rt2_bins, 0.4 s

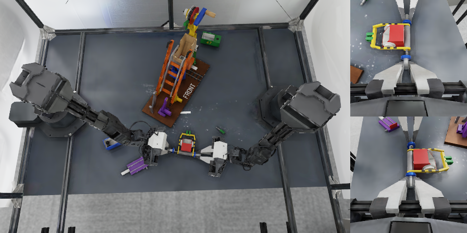R -184 -99 19, 16 86 -48, 98 -18 -1, 9. L -159 28 24, -13 -69 -71, -98 18 0, 10. Camera -319 -13 968, 30 1 -95, -2 -100 -1

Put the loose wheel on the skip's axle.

0 128 128 128 128 128 128 255 128 128 128 128 128 128 255
